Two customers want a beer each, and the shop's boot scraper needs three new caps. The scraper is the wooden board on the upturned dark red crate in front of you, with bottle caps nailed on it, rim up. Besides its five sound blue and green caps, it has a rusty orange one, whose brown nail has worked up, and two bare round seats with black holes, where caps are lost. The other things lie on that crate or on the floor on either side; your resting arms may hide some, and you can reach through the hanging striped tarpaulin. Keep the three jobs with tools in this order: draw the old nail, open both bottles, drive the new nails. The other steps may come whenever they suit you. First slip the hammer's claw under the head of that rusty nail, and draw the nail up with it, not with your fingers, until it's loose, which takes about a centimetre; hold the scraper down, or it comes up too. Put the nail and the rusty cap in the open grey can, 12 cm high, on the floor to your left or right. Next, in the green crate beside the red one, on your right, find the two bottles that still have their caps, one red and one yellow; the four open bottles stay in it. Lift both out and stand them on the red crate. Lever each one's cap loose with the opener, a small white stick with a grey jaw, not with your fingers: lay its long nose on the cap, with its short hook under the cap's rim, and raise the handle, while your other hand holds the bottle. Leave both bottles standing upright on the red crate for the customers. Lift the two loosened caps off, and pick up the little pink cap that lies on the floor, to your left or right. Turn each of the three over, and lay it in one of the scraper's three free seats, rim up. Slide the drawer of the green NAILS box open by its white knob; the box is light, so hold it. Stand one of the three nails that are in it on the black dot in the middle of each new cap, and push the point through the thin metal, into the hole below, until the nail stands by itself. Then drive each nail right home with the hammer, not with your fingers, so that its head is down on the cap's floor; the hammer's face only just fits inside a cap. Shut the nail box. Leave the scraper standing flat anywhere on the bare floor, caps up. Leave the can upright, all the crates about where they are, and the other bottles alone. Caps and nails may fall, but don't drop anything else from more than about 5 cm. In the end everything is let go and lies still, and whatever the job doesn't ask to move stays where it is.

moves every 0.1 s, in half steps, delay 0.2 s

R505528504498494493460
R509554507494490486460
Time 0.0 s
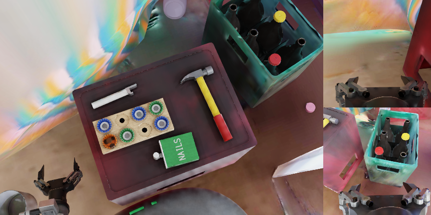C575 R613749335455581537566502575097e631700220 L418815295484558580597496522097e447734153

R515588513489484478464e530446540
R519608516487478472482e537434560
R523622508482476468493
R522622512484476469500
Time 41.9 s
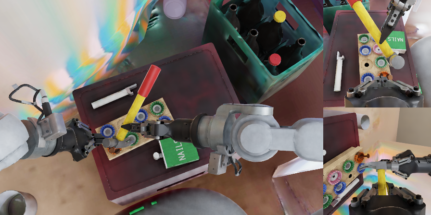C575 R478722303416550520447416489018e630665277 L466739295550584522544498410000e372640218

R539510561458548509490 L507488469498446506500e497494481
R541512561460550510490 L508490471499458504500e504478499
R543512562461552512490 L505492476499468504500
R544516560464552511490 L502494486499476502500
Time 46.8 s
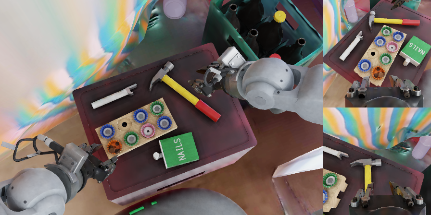C575 R524748341457582537568503573036e630653274 L467741290528587541583499444043e382621226

R625526529511516513500 L507530519
R626532531512514510500 L504520514
R622540530505512504500e510504434 L501512511
R624548532501510498500e506476472 L500508506
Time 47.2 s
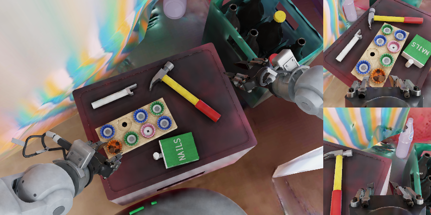C575 R548752347454575548573502568036e640669248 L469747293528587541583499444043e383624232

R617548541501504496500 L500504506
R615554542499504496500 L499502504
R599554532498502493500
R577546523498500493500
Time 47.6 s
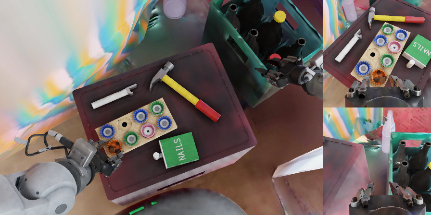C575 R572762355456575550576502565036e641668243 L469748293528587541583499444043e384624234

R551532516e499480527
R537522510e498482522
R515508506
R503500505
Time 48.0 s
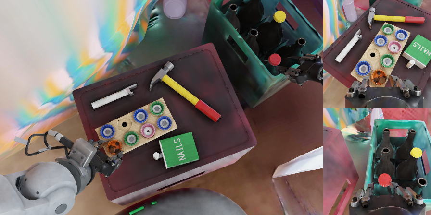C575 R584770358458577549576500565036e641666247 L469748293528587541583500444043e384624234

R496498501
hold
hold
R498500499500498500514 L500500500502500501460
R498500499500498500514 L500500500502500501460
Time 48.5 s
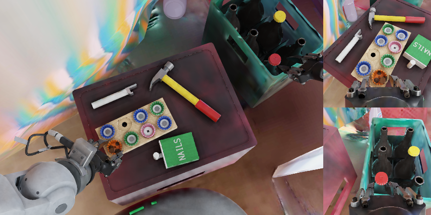C575 R584770359459577549576500565036e641665248 L469748293528587541583500444043e384625234

R498500499500500500509 L501500496500500500466
L501500496500500500466
L501500496498500499466
hold
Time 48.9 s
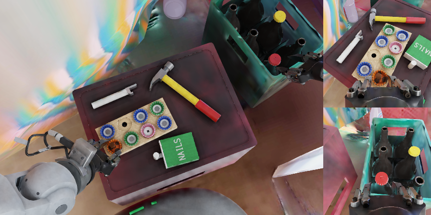C575 R584770359458577549576500565049e641665248 L469748294527586542583501444035e384625234

hold
R494510507 L501488498
R490520512 L501476498
R487530517 L502460501
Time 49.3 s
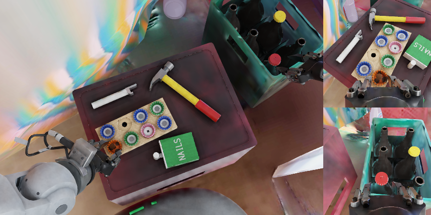C575 R583770359458576549576500565049e640664250 L469747294527587541583500444035e384624233

R486536521 L504450499
R487534517 L499434498
R492530512 L493426494502498499490e487474436
R495520509 L458478478502488499490e468510427
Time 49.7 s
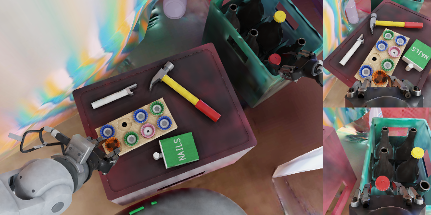C575 R580776363458576549576500565049e638661259 L468737293527587541583500445035e382621226

R496514507 L424536460502480501490
R498510506 L408572443496476499490
R499508504 L412578442496476499490
R501504502 L411580446496476499490
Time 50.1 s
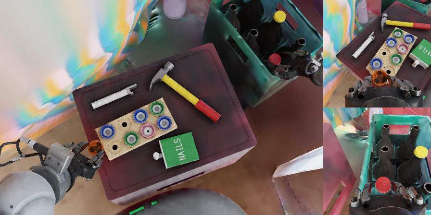C575 R579779364458576549576500565049e636659265 L455739288522586546589501455035e376625210

L414578445497476497490e471576403
L413578447499474498490e478580392
L411580448498474499490
L408580449498474499490
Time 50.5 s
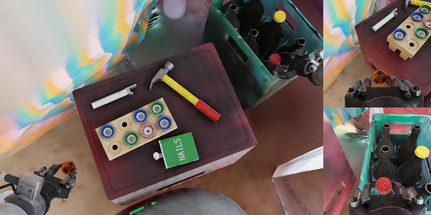C575 R579779365458576549576500565049e635659266 L436755278514586549596501471035e370639191

L407578453498474499490
L408578451498476499490e508514457
L407576453498476499490
L400580447496476501490
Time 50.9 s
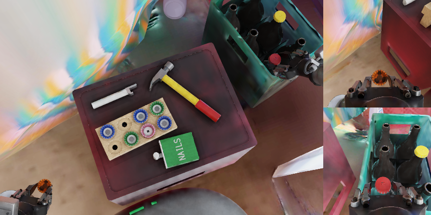C575 R579780365458577549576500565049e635659266 L418770269506586551599499489035e370649175

L402580450498476501490e495486534
L400580447498476501490e494500528
L402578448498476501490
L416566458498480501490
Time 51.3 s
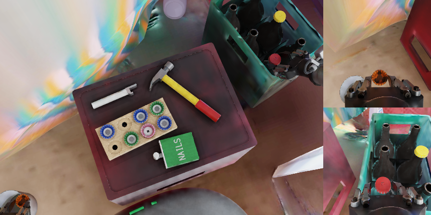C575 R579780365458577549576500565049e635659267 L399786260498586551600499506035e370648177

L432552467500484500490e500528492
L452534480502490501490e498512508
L467524485499494502490
L485510496
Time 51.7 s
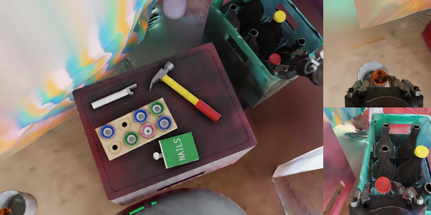C575 R579780365458577549576500565049e635659267 L385797253492586550598500518035e370653174

L496504499
hold
hold
hold
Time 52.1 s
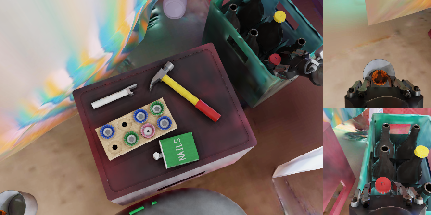C575 R579780365458577549576500565049e635659267 L383798252490586550598500519035e370655173

hold
R500500500500500500460
R500500500500500500460
R500500500500500500463
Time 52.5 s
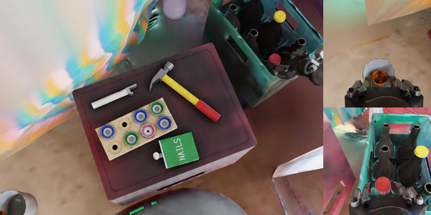C575 R579780365458577549576500565038e635659267 L383798252490586550598500519035e370655173

R500500500500500500466
R500500500500500500466
R500500500500500500466
R500488500 L497510510
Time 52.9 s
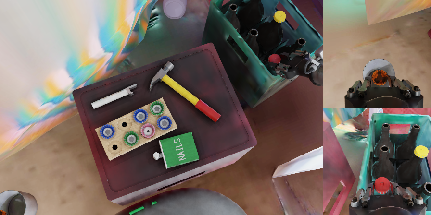C575 R579780365458577549576500565036e636659265 L383798252491586550598500519035e369655176

R500476500 L497520518
R498436501 L494534528
R492394508 L495548532
R487360517507496506490 L496558522
R489348516507490506490 L496560513
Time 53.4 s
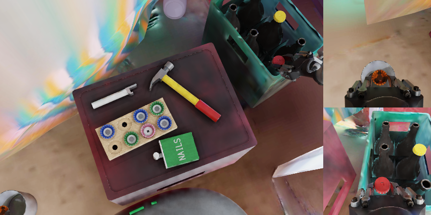C575 R581771362460579546576500565036e638662257 L383805257491586550598499520035e368657188

R491342518507486504490 L496552507
R493340519507484504490 L495542505e505532528
R491342516507484504490e503492490 L497528503e503524513
R496344515508484502490e501484502 L497518503
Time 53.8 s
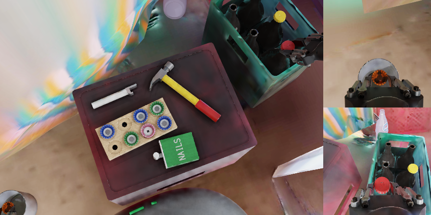C575 R580745362454579541569502573036e641666247 L382815259491586549598500519035e368663202

R498346514508484500490 L498508506
R497344518508484502490 L499502504
R498346514506484502490
R498344516506484500490
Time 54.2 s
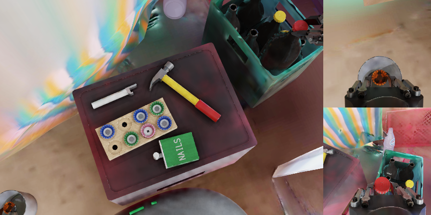C575 R579717362449578536559502580036e641663248 L382818259490586549598500519035e368666204

R496352515508484500490
R494358513508484502490
R494386513507490504490
R496420513508496502490
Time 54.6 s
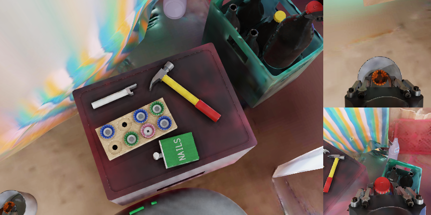C575 R579696362446579530551502586036e640654252 L382818259491586549598500519035e368666204

R499456510506498502490
R499474504
R501486502
R499488502
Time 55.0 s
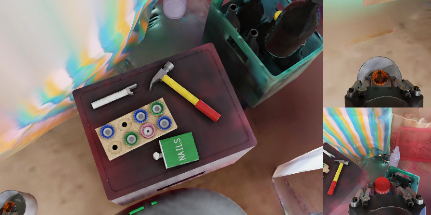C575 R579688364444577530549501587036e639651255 L382818259491586549598500519035e368666204

R501490502
R501490502
R499490502
R500490500
R500490500
R500490500
R499488502
R499488502
R499490502
R500492500
R500492500
